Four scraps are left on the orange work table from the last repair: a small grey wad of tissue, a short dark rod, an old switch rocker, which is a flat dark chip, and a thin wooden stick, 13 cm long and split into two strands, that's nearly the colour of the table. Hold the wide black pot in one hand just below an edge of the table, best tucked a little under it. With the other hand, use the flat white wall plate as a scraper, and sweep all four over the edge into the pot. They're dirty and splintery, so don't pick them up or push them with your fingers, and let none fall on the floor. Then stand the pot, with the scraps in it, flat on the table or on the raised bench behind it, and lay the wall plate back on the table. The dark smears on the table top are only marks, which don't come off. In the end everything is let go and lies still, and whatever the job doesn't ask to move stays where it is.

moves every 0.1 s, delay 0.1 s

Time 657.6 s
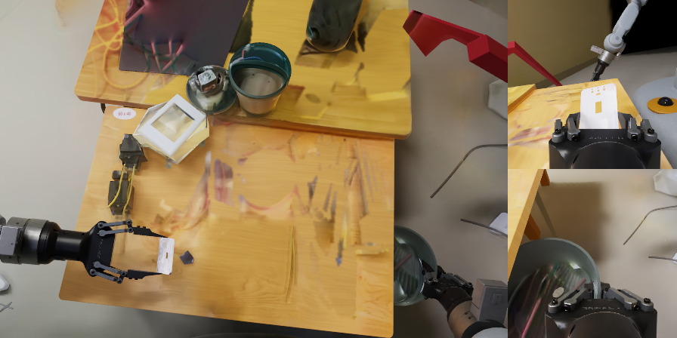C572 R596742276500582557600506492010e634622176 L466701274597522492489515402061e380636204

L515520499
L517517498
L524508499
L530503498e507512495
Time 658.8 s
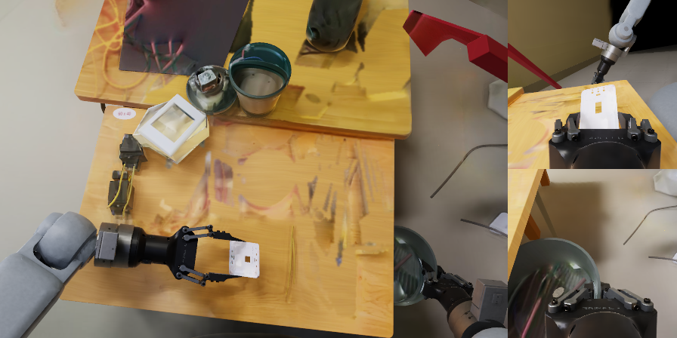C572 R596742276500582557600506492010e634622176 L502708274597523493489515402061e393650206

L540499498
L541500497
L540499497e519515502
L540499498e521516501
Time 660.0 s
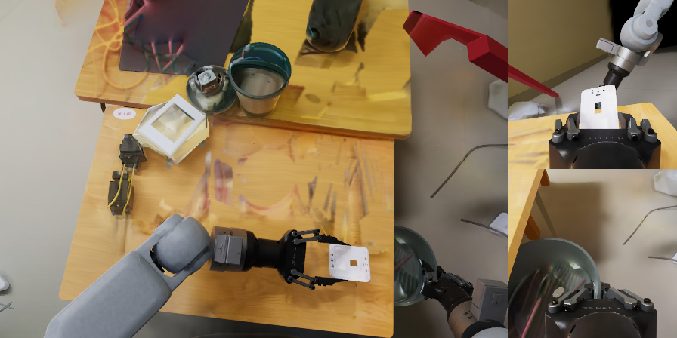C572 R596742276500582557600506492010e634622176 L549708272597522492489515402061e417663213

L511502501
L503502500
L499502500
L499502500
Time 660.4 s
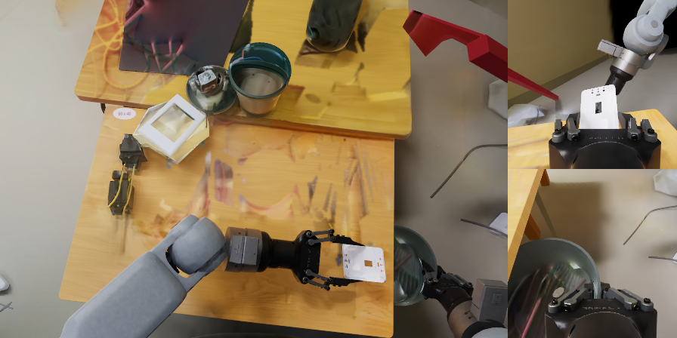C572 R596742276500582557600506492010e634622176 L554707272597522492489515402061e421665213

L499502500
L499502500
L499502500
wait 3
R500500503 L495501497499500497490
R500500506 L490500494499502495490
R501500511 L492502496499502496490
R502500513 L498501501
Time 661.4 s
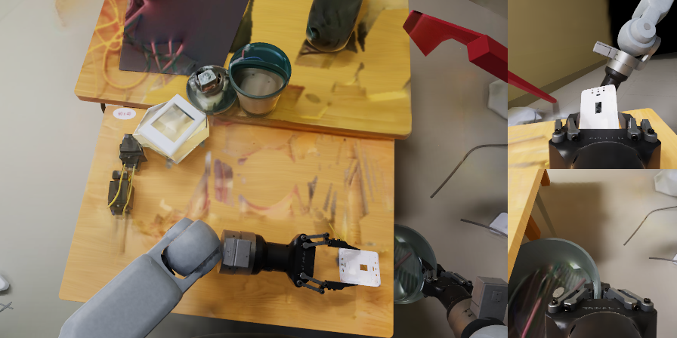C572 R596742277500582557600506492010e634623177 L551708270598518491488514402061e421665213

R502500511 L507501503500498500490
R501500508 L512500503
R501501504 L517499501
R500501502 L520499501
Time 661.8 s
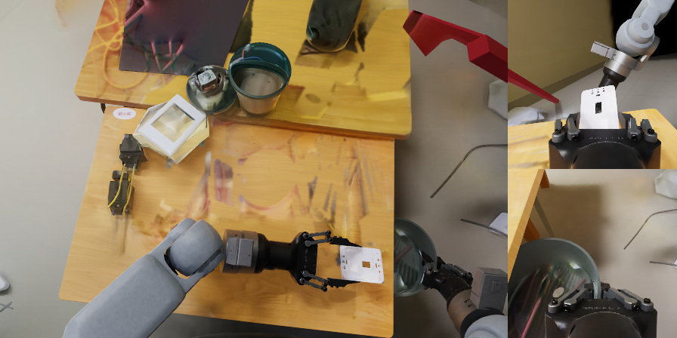C572 R596742281500582557600506492010e633624178 L554708271598518492490514402061e422666213

R501501501 L521499503
L521498503
L521498503
L521498503
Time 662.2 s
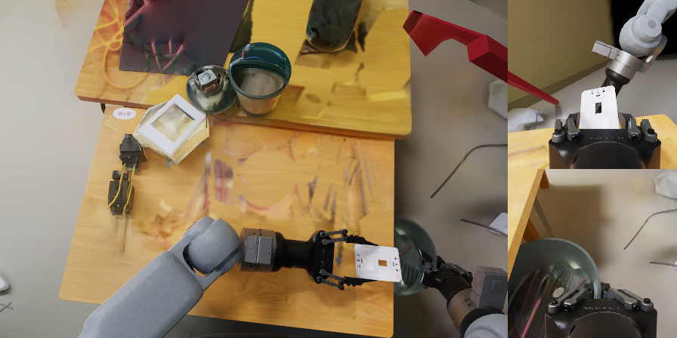C572 R596742281500582557600506492010e633625178 L562709272598518492490514402061e428666215

L521498503
L521498503
L521497503
L521497504e513495512
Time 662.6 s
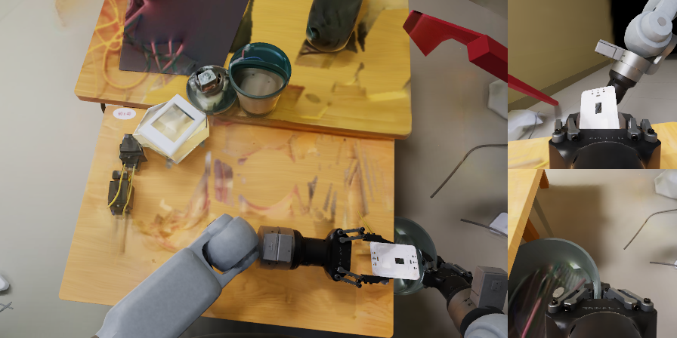C572 R596743281500582557600506492010e633625178 L569709273598518492490514402061e434666218

L521497504e513494513
L521498502
L520497502
L519497503
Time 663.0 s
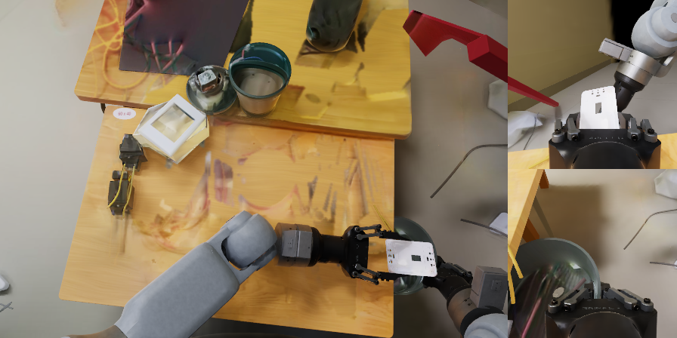C572 R596743281500582557600506492010e633625178 L577709274598518492490514402061e439665221

L506487502
L494476499
L468475500498497504490e455493498
L452478500496495509490e441489493
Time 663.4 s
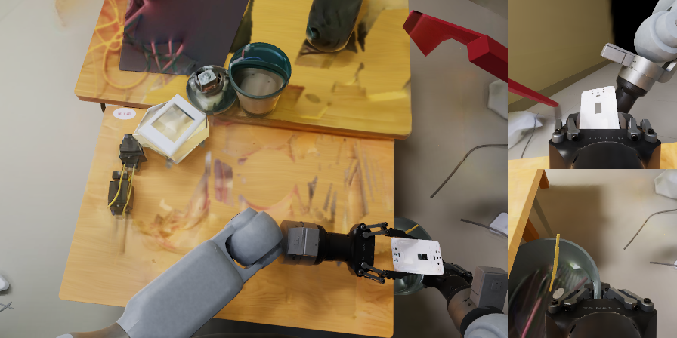C572 R596743281500582557600506492010e633625178 L576705275598520493491512401061e437664222

L439486498496494512490
L440485498496494512490
L441490499496494512490
L446489500496495512490
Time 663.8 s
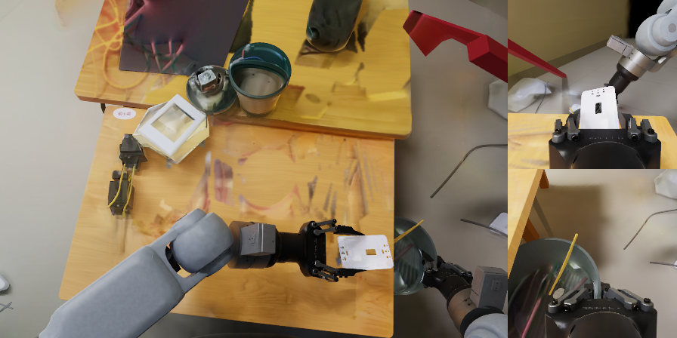C572 R596743281500582557600506492010e633625178 L551704276592539500499504400061e414659218

L462490500498496508490
L475489500499498505490e485496489
L491493498e496502492
L499493500
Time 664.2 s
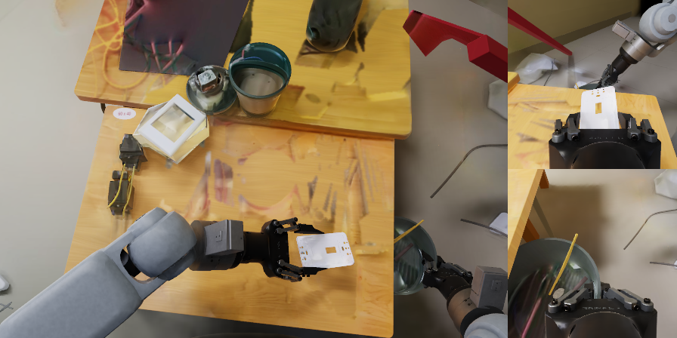C572 R596743281500582557600506492010e633625178 L536702277586551503504500400061e403654214

L503495499
L503496499
L502496500
L502496500
L502496500
L502497499
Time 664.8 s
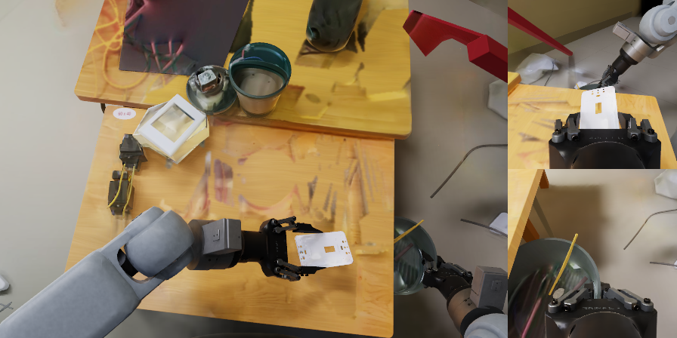C572 R596743281500582557600506492010e633625178 L535702277586551504504500400061e403655214

L501498499
L501499500
hold
hold
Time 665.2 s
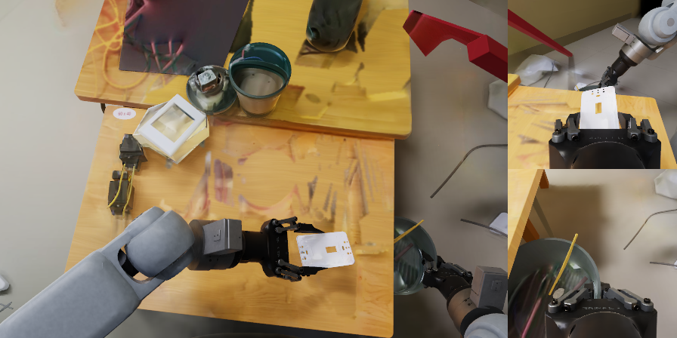C572 R596743281500582557600506492010e633624178 L536701277587550503504500400061e403655214

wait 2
R511500499 L489502501500499503490
R522500498 L478504501500499507490
R539501496 L463505502499499513490
R547502494 L455504501499499516490
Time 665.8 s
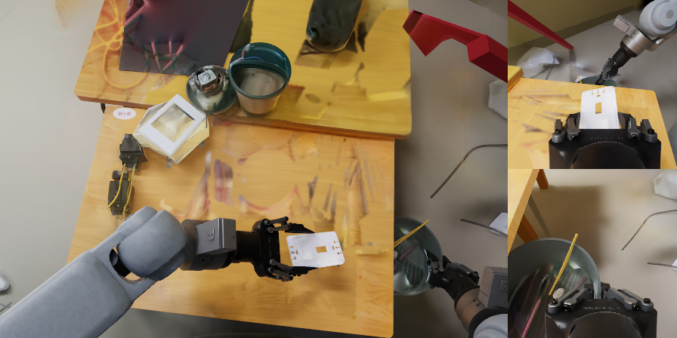C572 R601742281499582557600507493010e634622177 L530703277583556504505499400061e400652213

R547489495 L450504501500499517490
R544475496 L449505500499499518490
R526453501 L450506500499499518490
R509440502 L450505501499499518490
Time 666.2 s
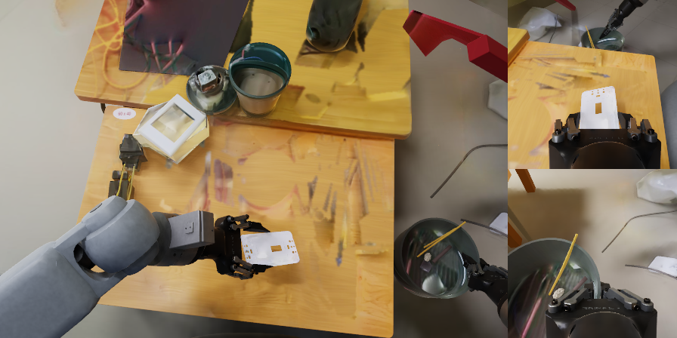C572 R617736279500582557599506491010e638610175 L509705278566575504507499400061e391643215

R498433505 L450506500499499518490
R498433505 L452505501499499517490
R496433507502499499491 L463504500499500513490
R492434508503499498491 L466506502501501512490
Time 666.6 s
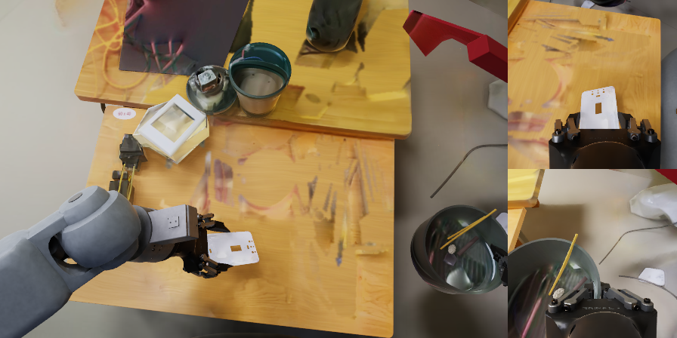C572 R618711281500582557599506491010e640591174 L491707278548588504510499400061e385629220

R472448512506498494491 L483504499500500506490
R456460517510498490491e500505504 L493502499
R436475518512497491491e502544506 L498501499
R431484517512497490491 Le500489505
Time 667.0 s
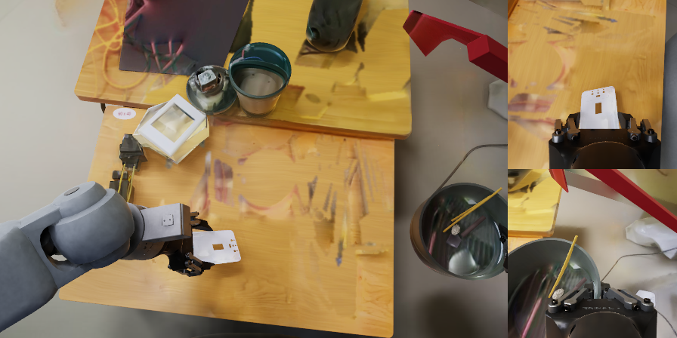C572 R609691287509575565600494492010e639587173 L485708279541591504509500400061e383618224

R429490517512497490491 Le500486506
R429487520513497490491e475609508 L497501500
R436489517512498491491e466600510
R443491515511499493491
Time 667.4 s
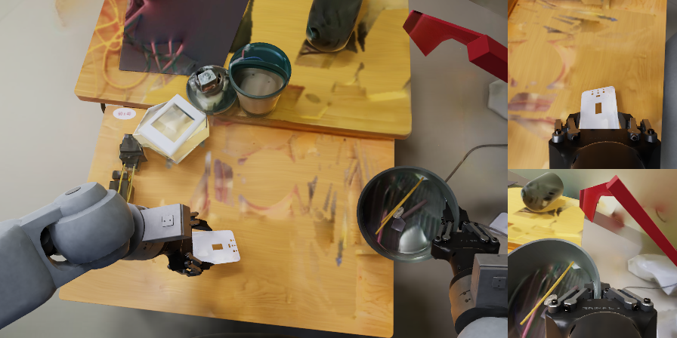C572 R584686295519560578597477494010e635620178 L485708279541591504509500400061e383615226

R459495510507499494491 Le500486506
R471497507504499497491 Le501484508
R488498504502499498491
R496498502
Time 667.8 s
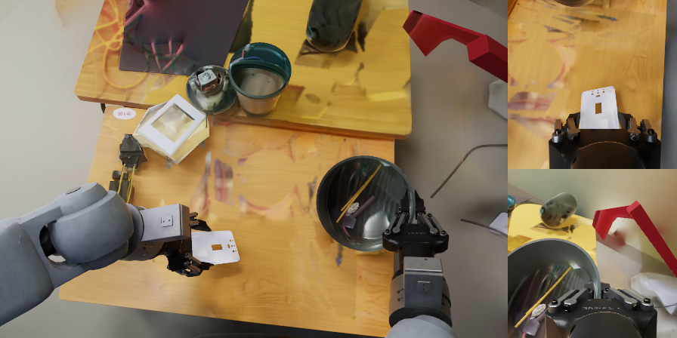C572 R569684299522551583595471493010e624640182 L485708279541591504510500400061e383612227

hold
hold
hold
hold
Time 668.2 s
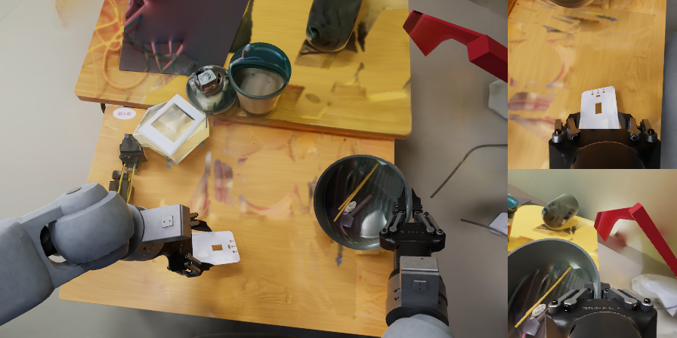C572 R569684300522551583595471493010e624641183 L485708278541591504510500400061e383611227

hold
hold
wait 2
R499506499497501503491 L500508500
R499512498493501507491 L500516500
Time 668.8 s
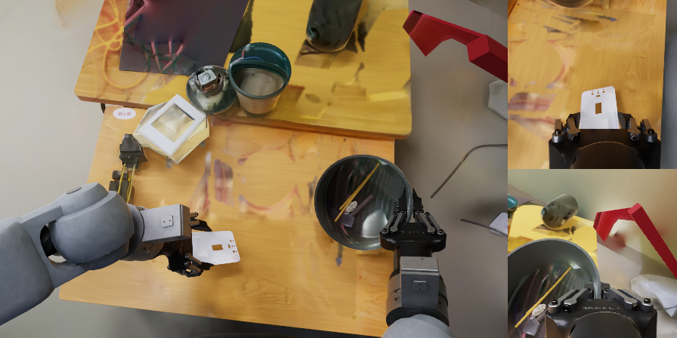C572 R569684299522551583595471493010e624641183 L485708279541591504509500400061e383611227

R498517497489502511491 L499523499
R500519498488502513491 L498524500
R500520499487502514491e508486508 L498518500e504498506
R502520499487503514491e509484510 L498512500e503493507
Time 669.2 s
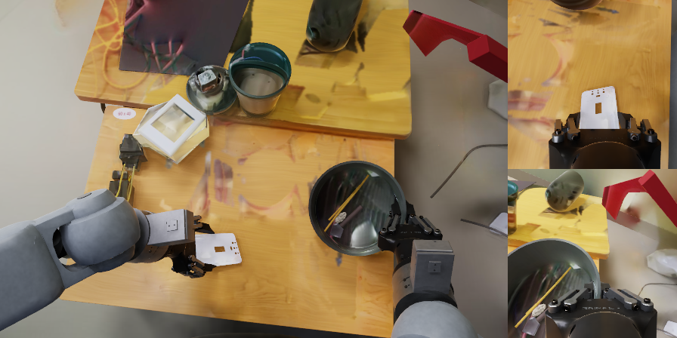C572 R567692297513567573599486495010e624640183 L485716278541591504509500400061e384614228

R502519501488503513491 L498505501500500501522
R500522500487503514491 L497504500500500501522
R502522500491502509491 L497502500500500500518
R503520502497501504491e503493506 L498501501500500500505e501491505
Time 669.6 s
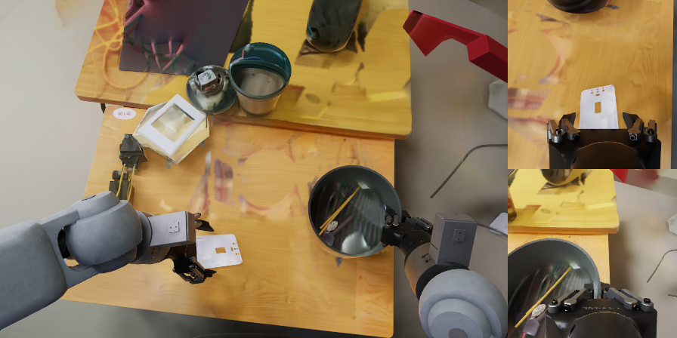C572 R566701296501581559600504493010e627636186 L485718278541591504509500400079e385612230

R500517500e503492507 L496493501e499485504
R500514499 L495484501
R500507501 L494468499
R499503500 L491458498
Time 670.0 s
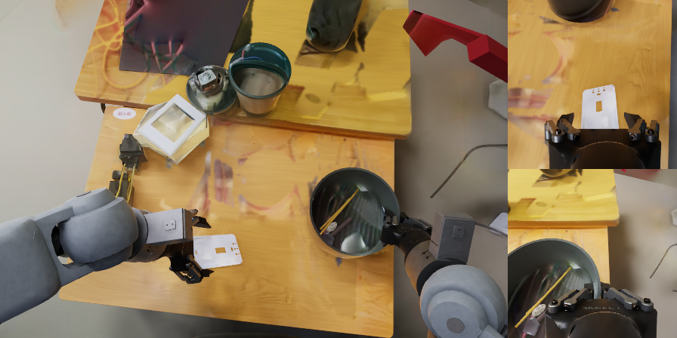C572 R567707296500581558600505493010e628634187 L484714278541591504509500400081e384607230

R497501500e502494506 L486455500501499499500
R497501500e503492507 L483458498
L485471497e489476487
L490479499501499500500e493478493
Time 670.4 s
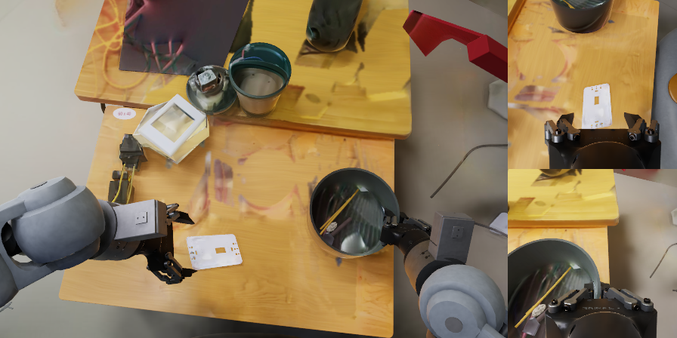C572 R567707296500581558600505493010e628632188 L478698278541591504510500401081e378600224

L494491498
L498497498
hold
hold
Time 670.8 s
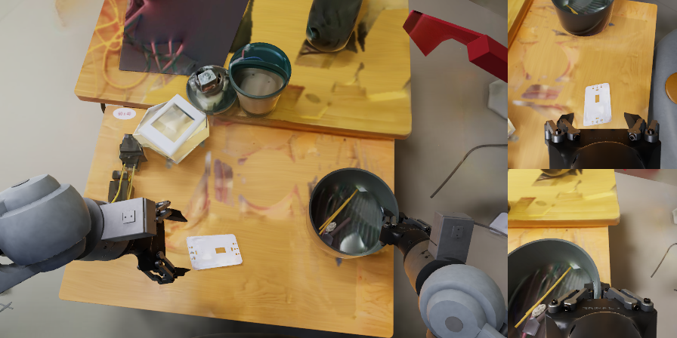C572 R566707296499582558600506493010e628632188 L476694277541591505511501401081e377595223

hold
hold
R500500500500500500532
R500500500500500500532
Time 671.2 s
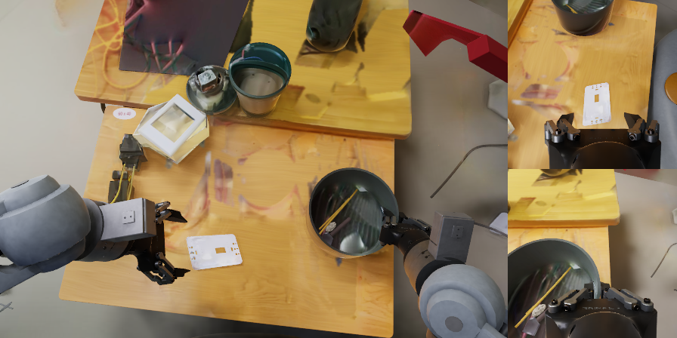C572 R567707296499581558600506493012e628632188 L476694277541591505511501401081e377595223

R500501499499500500526
R500502498499500499509
R501502498
R499502499
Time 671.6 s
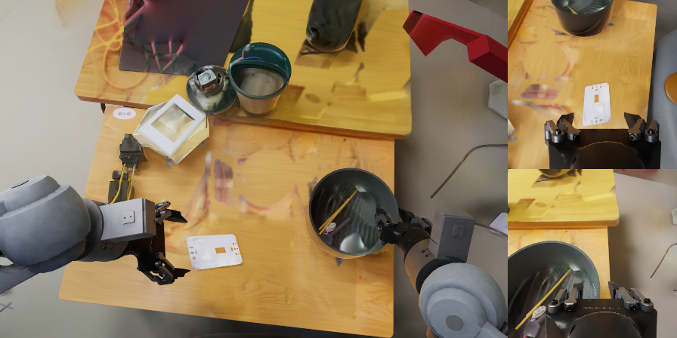C572 R567707297500581558600506492040e628632189 L476694277541591505511501401081e377595222

R499502498
R500501499
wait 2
R501492494
R500484488
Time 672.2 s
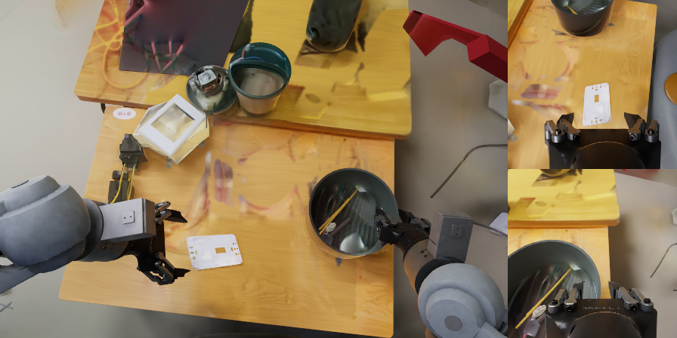C572 R567707296500582557600506492040e629631188 L476694277541591505511501401081e377595222

R500469479
R500459473
R500454471
R500455472
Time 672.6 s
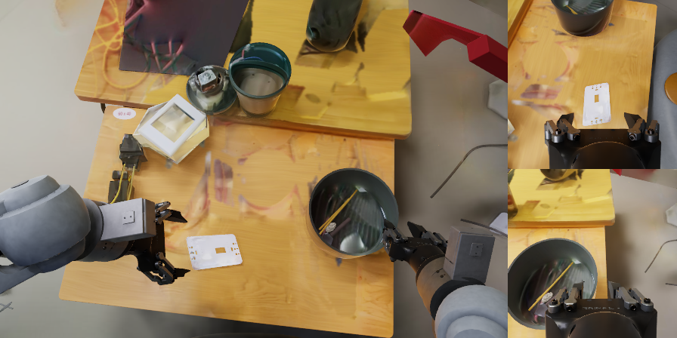C572 R567695287500582557600506492040e633623185 L476694277541591505511501401081e377595222

R500465479
R500475486
R500488493
R500495498
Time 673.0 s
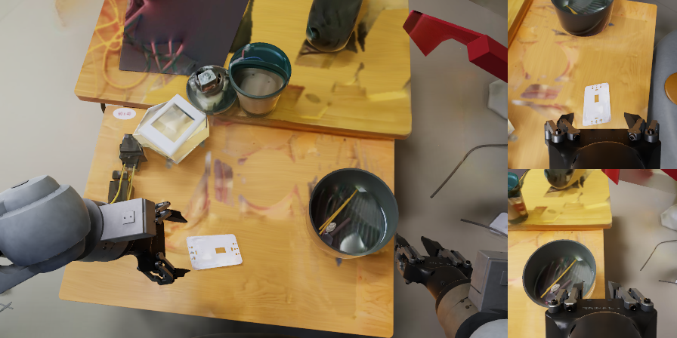C572 R567683279500582557600506492040e637613181 L476694277541591505511501401081e377595222

hold
hold
hold
hold
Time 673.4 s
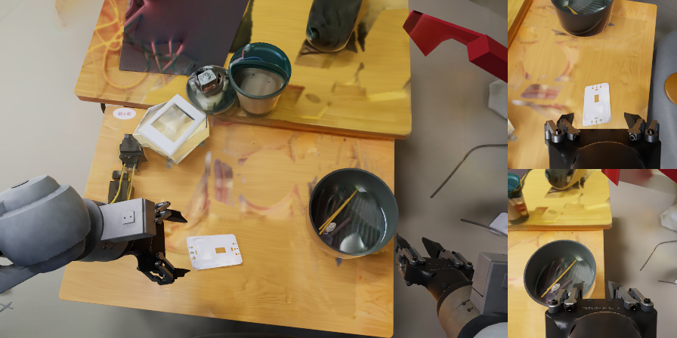C572 R567683279500582557600506493040e637612180 L476694277541591505511501401081e377595222

hold
hold
hold
hold
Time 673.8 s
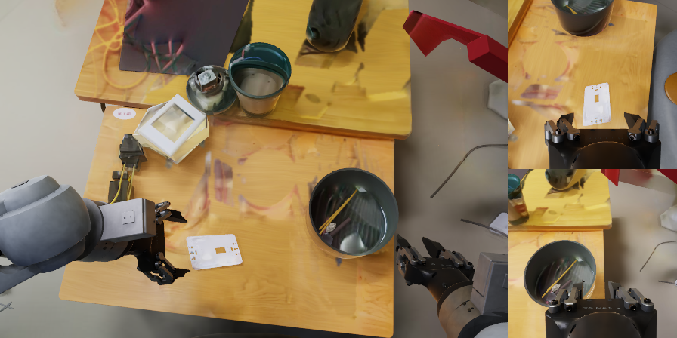C572 R567682279500582558600506492040e637612180 L476694277541591505511501401081e377595222

hold
hold
hold
hold
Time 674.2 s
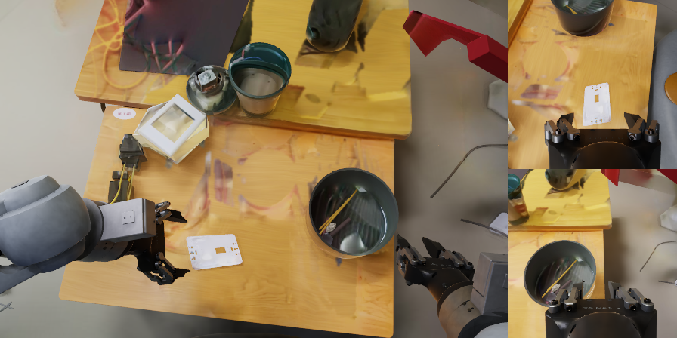C572 R567682279500582558600506492040e637612180 L476694277541591505511501401081e377595222

done
